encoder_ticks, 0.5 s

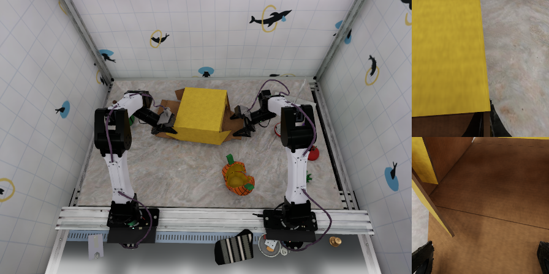R joints 9 135 95 -49 -61 -87, 414 -106 46, -10 87 -48, 99 10 -3, 91. L joints -3 126 92 -71 50 109, 362 165 81, -18 -76 -63, -97 24 -1, 3. Camera -165 -14 946, 50 4 -87, 2 -100 -3
2146,3586,3130,1485,1353,1053,91,2018,3483,3097,1241,2617,3287,3

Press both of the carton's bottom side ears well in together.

2146,3585,3130,1488,1346,1053,92,2015,3484,3100,1234,2602,3292,0
